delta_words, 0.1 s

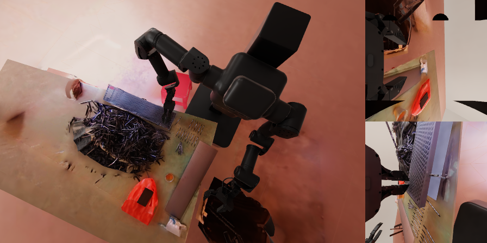R -130 1078 201, -26 64 -73, 96 11 -25, 12. L 180 1032 -390, -54 54 -65, -78 -3 62, 108. Camera 1186, 0 98 18, 100 0 0

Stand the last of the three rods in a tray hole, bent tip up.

R right 4 up 8 away 4 tipaway 4 tipright 2 open 1
